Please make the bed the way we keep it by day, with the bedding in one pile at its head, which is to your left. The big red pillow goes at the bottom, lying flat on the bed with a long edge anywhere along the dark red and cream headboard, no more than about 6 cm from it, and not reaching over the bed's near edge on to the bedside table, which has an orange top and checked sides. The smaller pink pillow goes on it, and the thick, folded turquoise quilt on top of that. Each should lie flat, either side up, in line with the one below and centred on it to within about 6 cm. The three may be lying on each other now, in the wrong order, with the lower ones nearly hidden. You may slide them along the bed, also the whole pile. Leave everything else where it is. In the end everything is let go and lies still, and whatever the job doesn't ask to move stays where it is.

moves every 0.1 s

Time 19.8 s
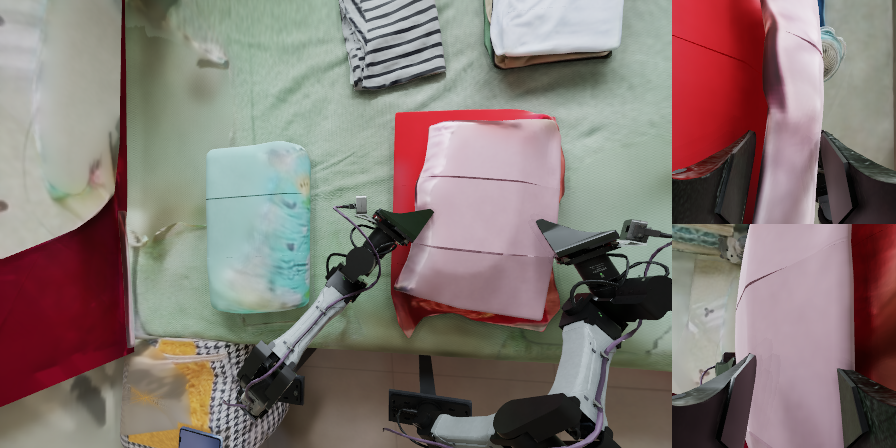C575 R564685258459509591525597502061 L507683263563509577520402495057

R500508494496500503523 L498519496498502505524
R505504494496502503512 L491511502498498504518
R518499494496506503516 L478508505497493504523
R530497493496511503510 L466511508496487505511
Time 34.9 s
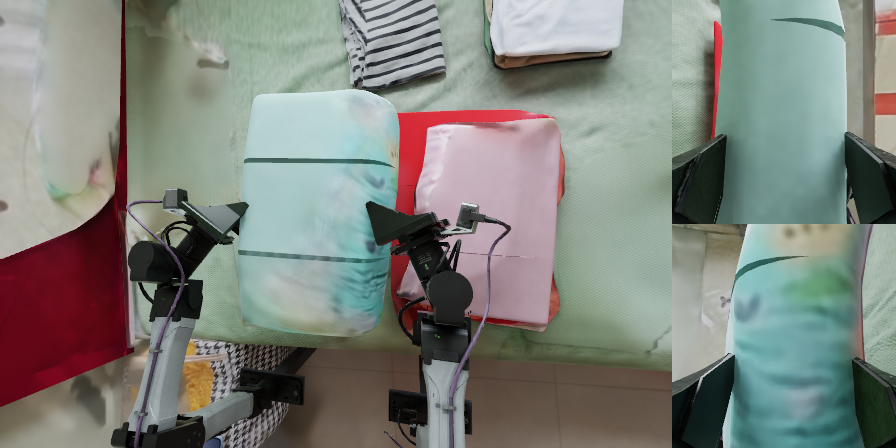C575 R488643264462511592527596500088 L423641265561513578524403497087

R514425446517466504500 L646407443517530490500
R512433448516465503500 L645408442517530488500
R509438453515464503500 L643407443518529487500
R506446458512463502500 L641409447518529485500
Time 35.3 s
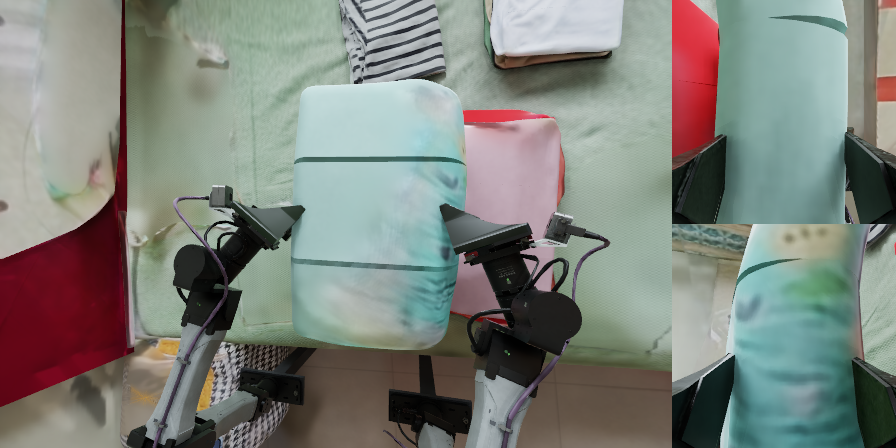C575 R518637261468507594527596503088 L454636262566512574524403495087

R504459464509462502500 L640417448517527484500
R502469467507461501500 L640422446516527483500
R499478470505460502500 L639427442515525482500
R498481472505459502500 L638428439516524480500
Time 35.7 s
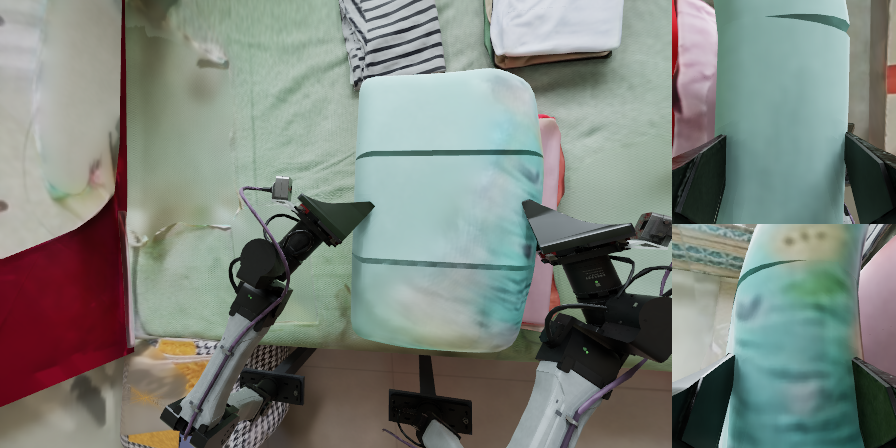C575 R548641263471505596527596503088 L483639263569514571524403495087

R489486474505458502500 L631436437516523478500
R482489476504457503500 L624441435517522477500
R456504476503457504500 L599459438517522477500
R434516476502457506500 L578472443519521478500
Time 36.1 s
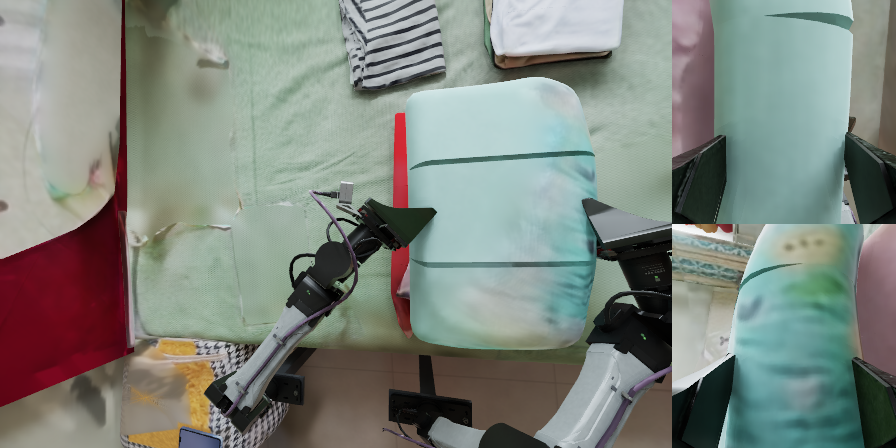C575 R570654264473506596528596502088 L505653260570518569525403500087

R417524476499457509500 L562492448515521482500
R411531478497457513500 L557511452511520487500
R420532480494461514500 L549517461507516491500
R428537481491465515500 L540526470503513495500
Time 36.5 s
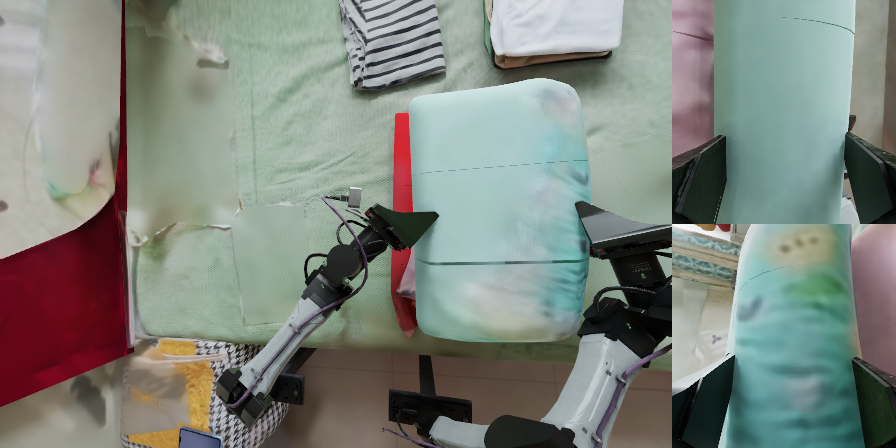C575 R571660264473503596531595506088 L507661260571512569522402495087

R447531482489473514500 L521520487500505497500
R466526484489480512500 L504516504499498499500
R484522484489487511500 L486513514498491500500
R503519484489494510500 L468510523498484501500
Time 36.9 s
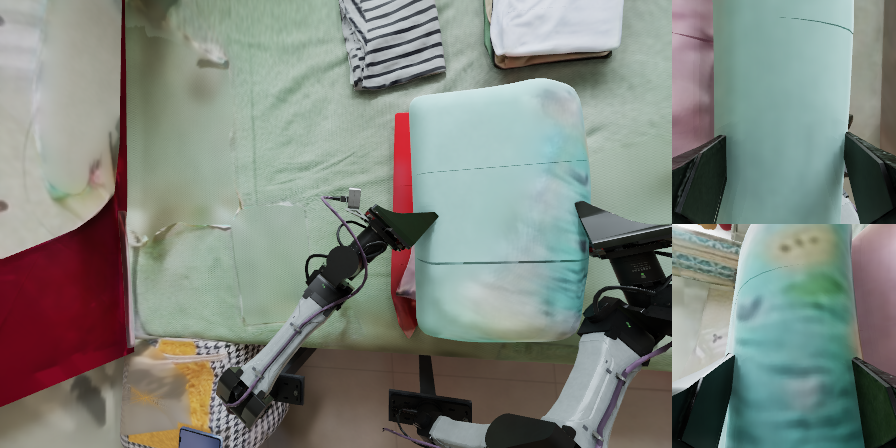C575 R571661264472502596531595507088 L506661260571510570520402494087

R520515484489502511500 L451506523498477501500
R538511484490509511500 L436503523497471503500
R545510486490513512500 L432500522496469504500
R551505486491516510500 L435488523499471504500
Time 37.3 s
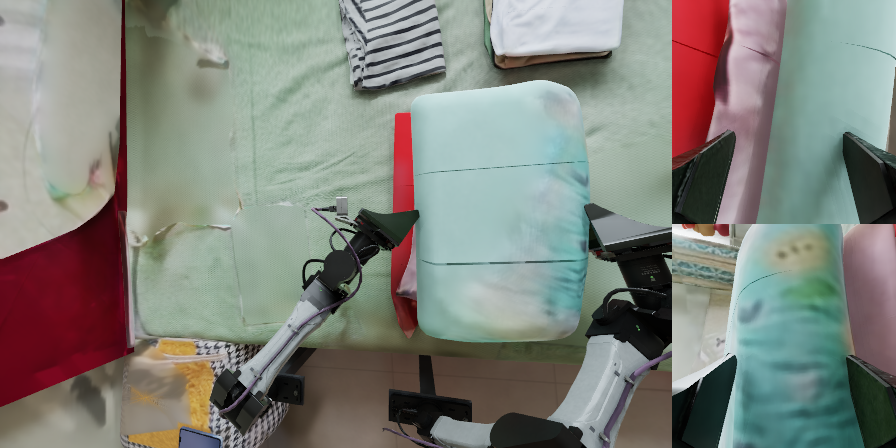C575 R576662262475504597527596503088 L497671261559518579524403505087

R538501490493513507500 L452467519505479500500
R524506494493509507500 L465455514508485499500
R517512494492507508500 L473457512508489498500
R516513494492507507500 L476462511507490499500
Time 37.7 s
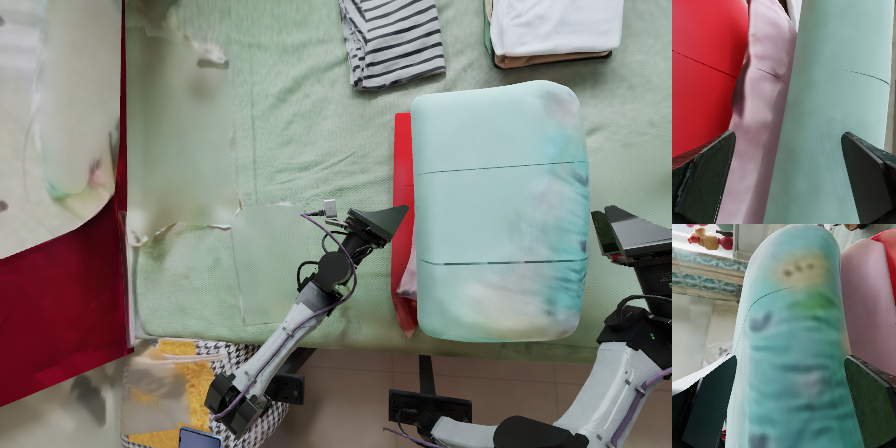C575 R580660261478503598527596503088 L493670263552519584524403507087

R515513494492506507500 L477465510506491499500
R515513495493506507500 L477465510506492499500
R514511494493505506500 L480468509506493499500
R511510495495504505500 L486477506504495499500
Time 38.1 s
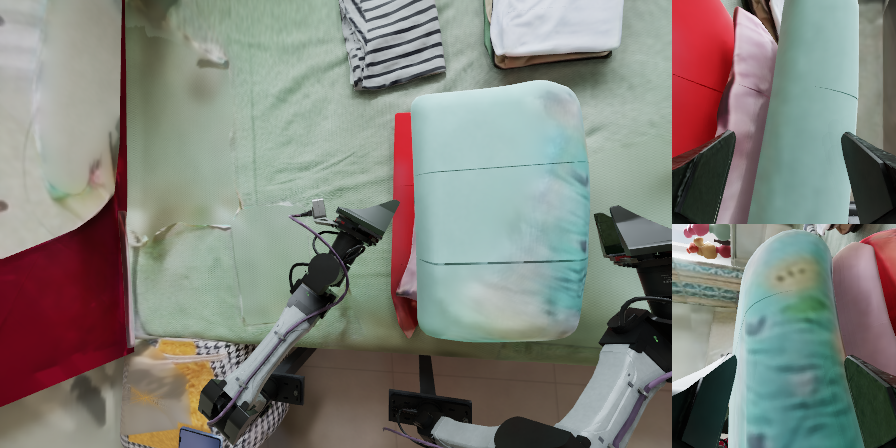C575 R583661261482506598524597499088 L488662266547514587522402504087

R506509497496503504500 L494491503502497501500
R501507499497501503500
R498506500498500502500 L503503500
R497504500 L503503499
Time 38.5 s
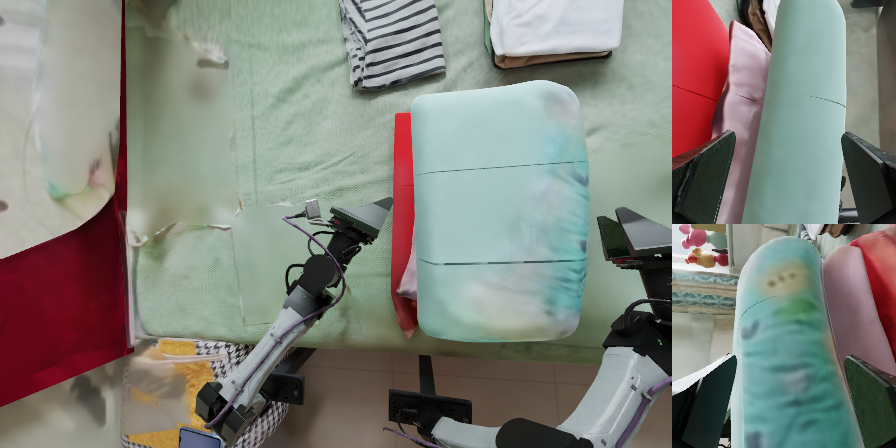C575 R584662260484508598521598495088 L486660267544513589522402504087

R497503500 L504502499
R497502500 L504502499
R498502500 L504501499
R498502500 L503501500
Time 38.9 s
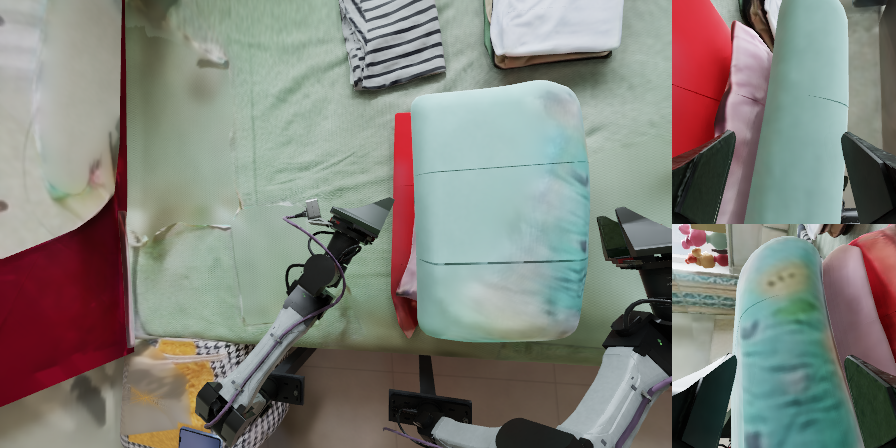C575 R584662260484508598521598495088 L486661267544514589523403504087

R498502500 L502501500
R499502500
R499502499
hold
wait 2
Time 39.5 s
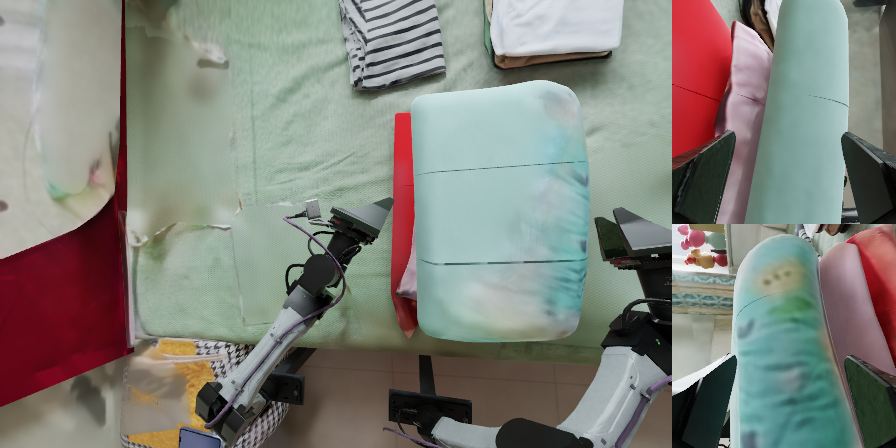C575 R584663260484509598520598494088 L486661267544514589523403504087

R500498501
R500498501
R501498500
R501498500
R500498500
R500498501 L501502501
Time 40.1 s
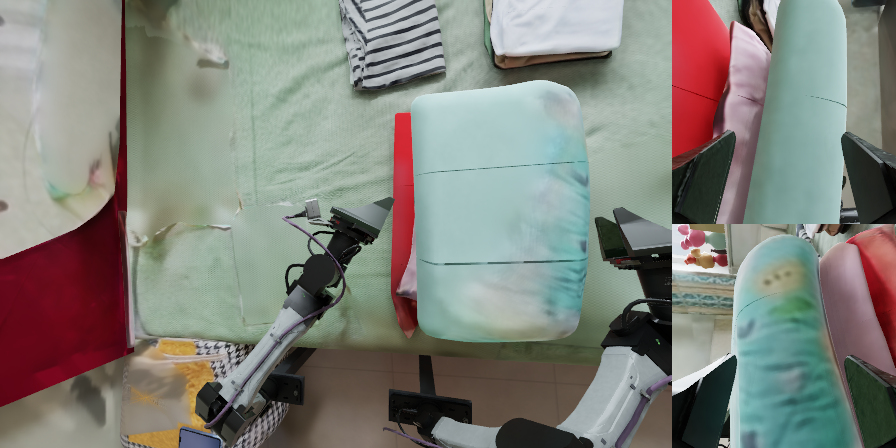C575 R584663260484509598520598495088 L486660267544513589523403503087

L501502501
L500502501
L500504500
L500504500
L500504500
R506505497500500500494 L496510503
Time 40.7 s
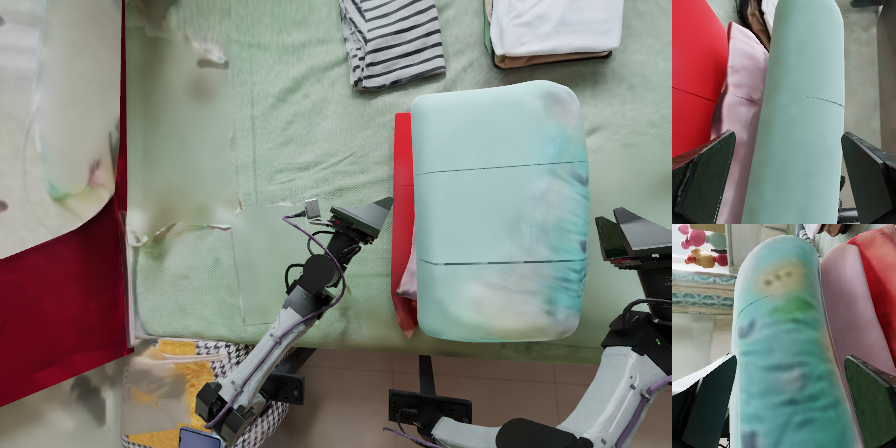C575 R584663260484509598521598495086 L486660267544513589523403503087

R513511494500500500494 L491515505
R525524488500499500483 L482529510500501500492
R537535481500499500486 L472539515500501500492
R535543480500495497485 L471552515500501502491
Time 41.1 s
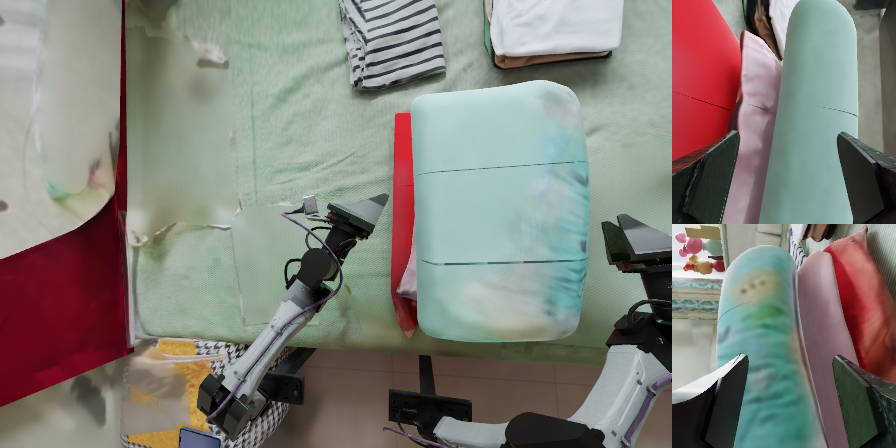C575 R592673256486510599518598492067 L482667271543514589523403504079

R525546483500490494493 L477558511500502503495
R506549491500482491494 L493558502501504505495
R491554495498476490500 L504557496502506507500
R482558496497474491500 L507553495503505508500
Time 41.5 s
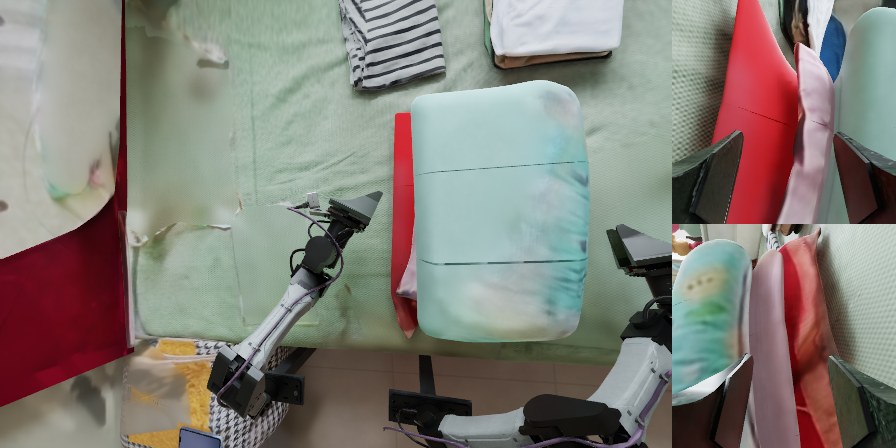C575 R600689254476513596528596494061 L478686274543518588529404506074

R479560494496474493500 L507551494503505508500
R477548492496478496500 L506539494503504506500
R475536491496482500500 L504529493502504505500
R474519490496487503500 L504515493502503503500
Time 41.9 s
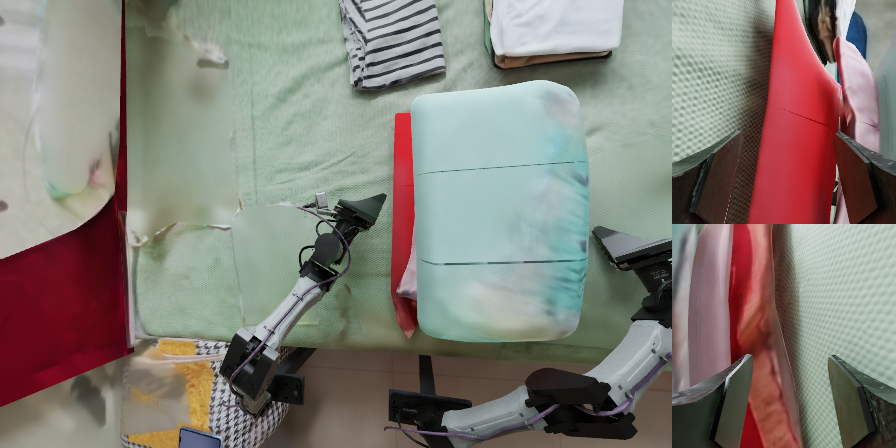C575 R599704254463520591538592496061 L478698274543521588535406505074

R477506492498490505500 L504507493502503501500
R480499494499493506500 L504505492502503500500
R483497496500494505500 L504506492
R484497497500495505500 L504508492
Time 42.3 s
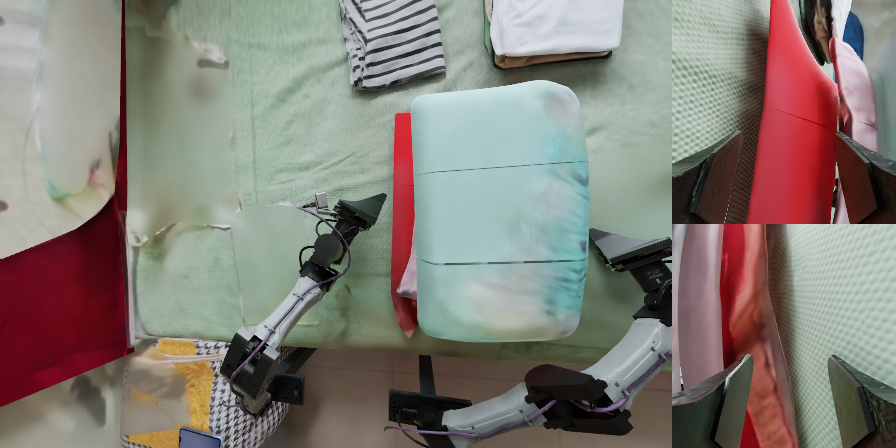C575 R598706253460521589539592495061 L478697274543518588535406502074

R484497497500495506500 L504510491
R487497498500496505500 L503510492
R490498498500497505500 L503507494
R494499498500498503500 L502502497
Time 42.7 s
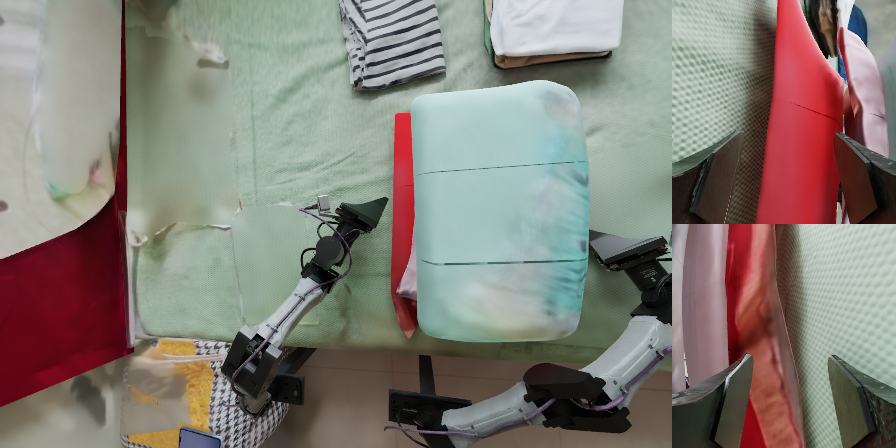C575 R594705252456519588535593498061 L479700272545519587536407502074

R498499498
hold
hold
R502499500
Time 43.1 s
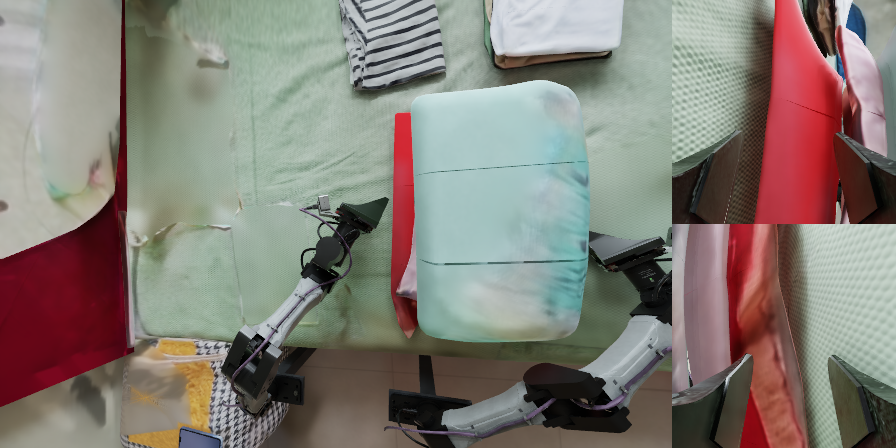C575 R593705252455518587534594498061 L479699272545519587535406502074

R502499500
R502499500
R502499500
R502499500
R502499500
R502499500
R502499500
R502499500
R502499500
R502499500
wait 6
R482503509499495500500 L509500486500503500500
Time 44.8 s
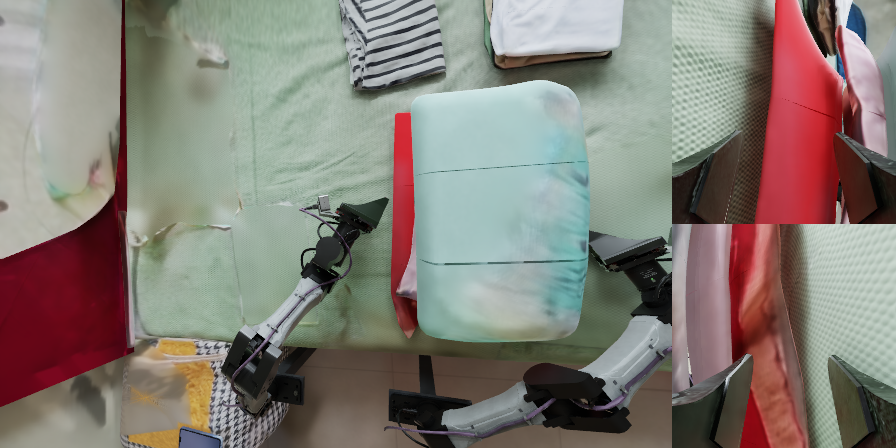C575 R594704252455518587535594498061 L479700272545519587536407502074

R464504518499489500500 L518502472500507500500
R454506519499488501500 L527499469500508500500
R446511516498488503500 L533485476503508498500
R443512506496491507500 L541469485507508496500
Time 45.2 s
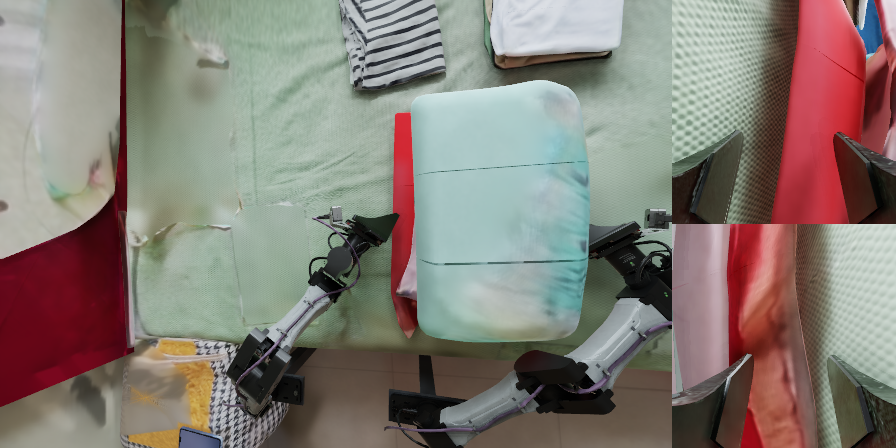C575 R582706258446518582534594502059 L485707262550526583539408505074

R450499502498494506500 L545466489507508494500
R459493504500494504500 L551454486509511492500
R463488509503492503500 L560443481511515489500
R459481512503490505500 L568425475515518485500
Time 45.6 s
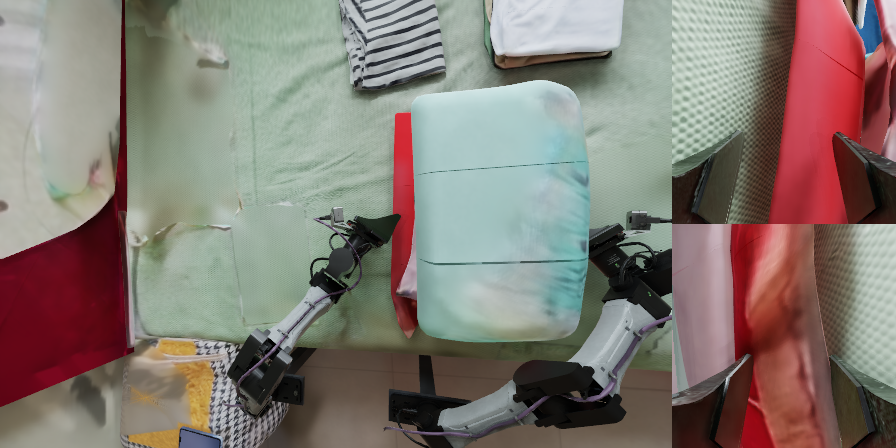C575 R576705256444516581531595502060 L485707262550525583539408505073

R453474514503489506500 L577407469519522481500
R454466515503489504500 L577393470523522479500
R455459516505488503500 L577378470526522476500
R453456517505488502500 L577374469527523475500
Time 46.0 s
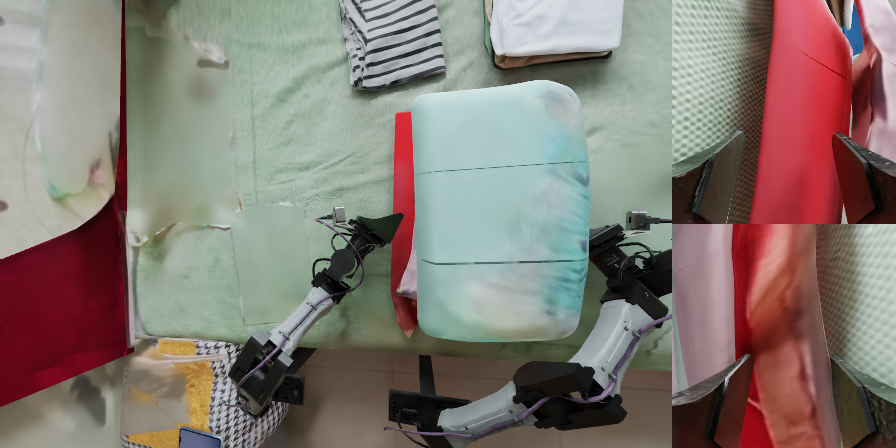C575 R576705256444516582531595502061 L489702263551520584537407499073

R451452518505487502495 L570378467526523476500
R444453518505486503495 L554393468521521478500
R437454518505485503500 L550394468521522478500
R424454518505484504506 L541396468521522479500
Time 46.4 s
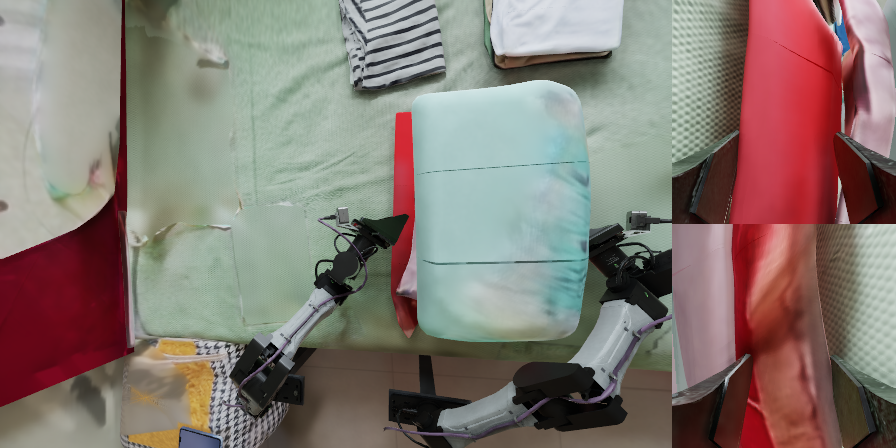C575 R576705256445517582532595502061 L491701262552518583537407497075

R412455517506482505500 L532398469521522479500
R395455516506479506500 L518401469521522480500
R379456515507475508500 L505403471520521481500
R363454512508470509500 L492407475520520482500
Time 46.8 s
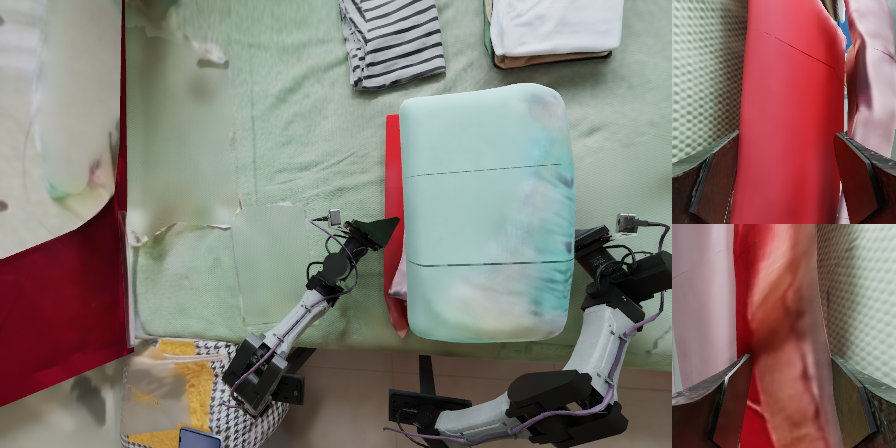C575 R568705257449519584536593501062 L483701260553519582537407498075

R352452507509467511500 L483409480521519483500
R346449499510464511500 L477411483522519483500
R343446490511461512500 L475412485523518484500
R345445487511461510500 L474415486523518486500
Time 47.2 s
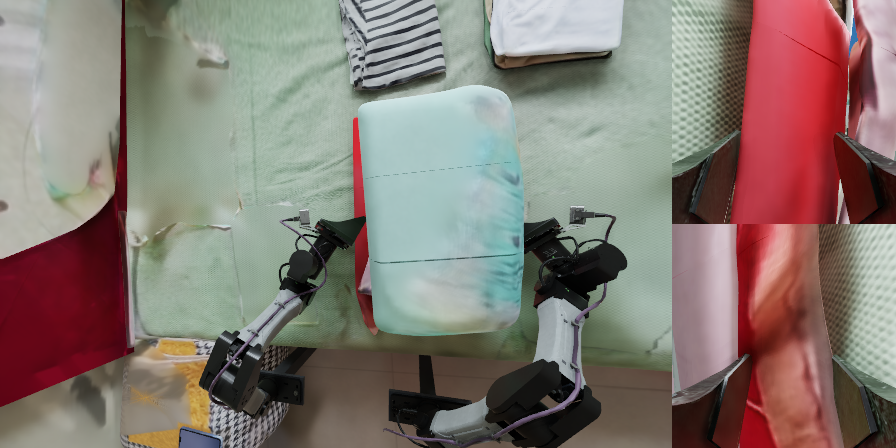C575 R546706260445518582536593503062 L462703261552521583537407501075

R347445485511461509500 L475418486523518487500
R350442483512463507500 L476421486522519489500
R352441481513464506500 L476424487522519490500
R354438479515465506500 L475426488522520491500
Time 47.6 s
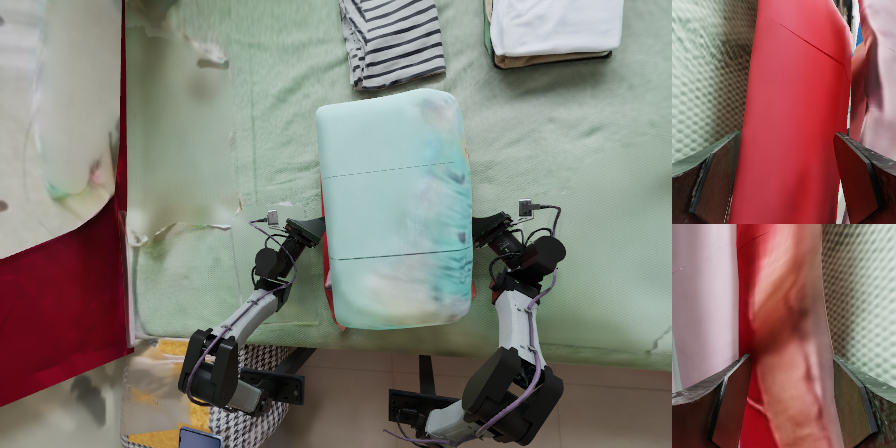C575 R522706263440519578535593505063 L439704262549522584537407503075

R357435478516466506500 L475429488521520492500
R359432477518468506500 L475431489521520493500
R360428476519469506500 L476434489520520494500
R361423475521470507500 L477436489519521494500
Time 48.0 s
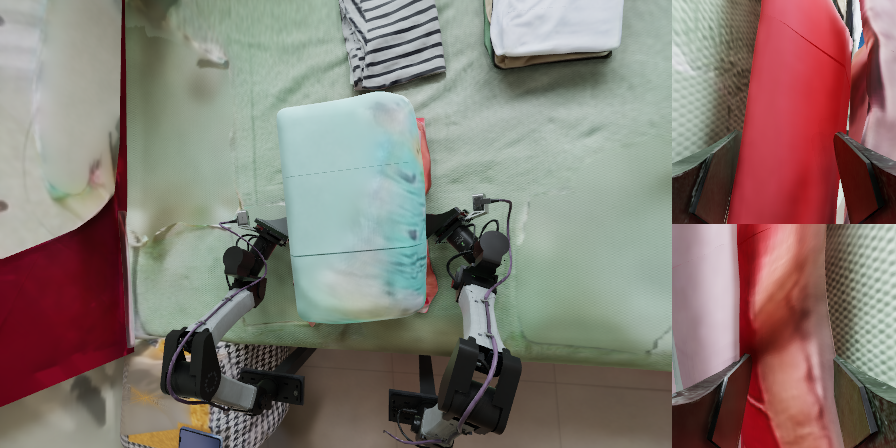C575 R498706264437520575535593505063 L416704263546522586536407504075

R363418474523470507500 L478439489518522495500
R364412473525471508500 L479441490516523495500
R366407471527472510500 L481443492515524496495
R365401469528473511500 L481445495515524496495
